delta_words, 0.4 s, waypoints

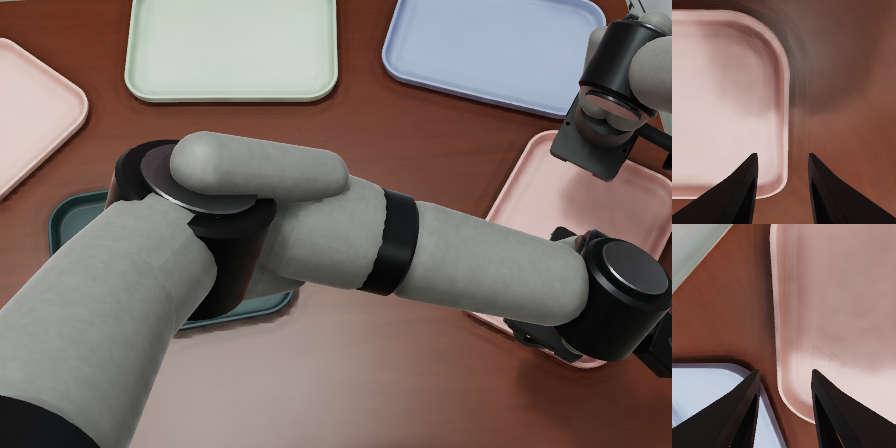R 264 795 501, 14 94 30, -48 33 -81, 32. L 182 787 300, -13 99 6, -49 -1 -87, 32. Camera 837, 0 89 46, 100 0 0

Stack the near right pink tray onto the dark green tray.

R right 2 down 24 away 12 tipaway 1 ccw 1 tipleft 1 open 1 L left 3 down 32 away 2 cw 1 close 1
